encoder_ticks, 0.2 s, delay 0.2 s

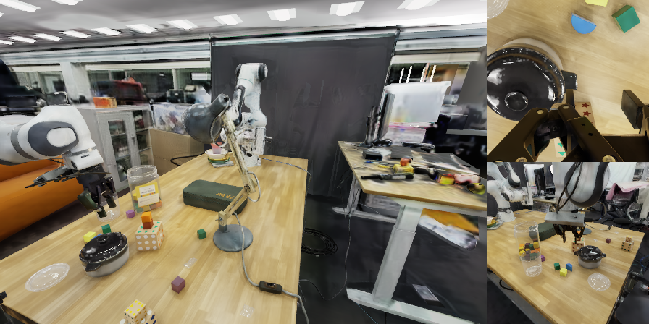R joints 63 23 -35 -135 6 157 80, 480 202 135, 11 -14 -98, 84 55 1, 51. Camera 200 -494 515, 82 47 -32, 50 -86 2
2760,2314,1654,510,2119,3829,2955,51

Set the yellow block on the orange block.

2711,2389,1801,573,2287,3823,2970,52
